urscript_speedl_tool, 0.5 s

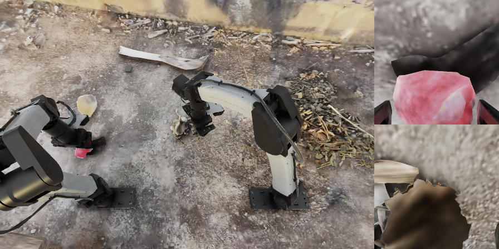R 30 679 348, 2 100 -2, 46 -3 -89, 98. L -432 680 263, 0 100 -1, 100 0 -10, 74. Camera 733, -2 89 46, 100 2 0

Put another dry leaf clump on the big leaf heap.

speedl(in_tool([-0.002, 0.002, 0.009, -0.01, -0.01, -0.01]), a=5) # right
rq_move(2) # right
speedl(in_tool([0.002, -0.002, -0.081, 0.00, -0.01, 0.01]), a=5) # left
rq_move(62) # left
